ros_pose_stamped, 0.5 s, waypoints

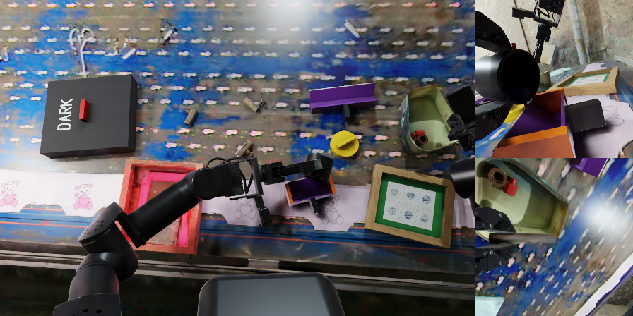R 543 -511 126, 61 -23 -76, 31 -81 50, 18. L 414 -146 98, 26 -95 -16, 21 21 -95, 72. Camera 153 -3 1015, 28 9 -95, 4 -100 -8
right_pose: {position: {x: 0.5425, y: -0.5115, z: 0.1264}, orientation: {x: 0.908, y: 0.235, z: 0.285, w: 0.200}}
right_gripper: {position: 0.0182}
left_pose: {position: {x: 0.4136, y: -0.1456, z: 0.0984}, orientation: {x: -0.001, y: 0.760, z: -0.627, w: 0.168}}
left_gripper: {position: 0.0721}

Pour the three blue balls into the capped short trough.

right_pose: {position: {x: 0.5425, y: -0.5115, z: 0.1264}, orientation: {x: 0.908, y: 0.236, z: 0.285, w: 0.200}}
right_gripper: {position: 0.0000}
left_pose: {position: {x: 0.4062, y: -0.1434, z: 0.1027}, orientation: {x: 0.040, y: 0.733, z: -0.641, w: 0.222}}
left_gripper: {position: 0.0310}
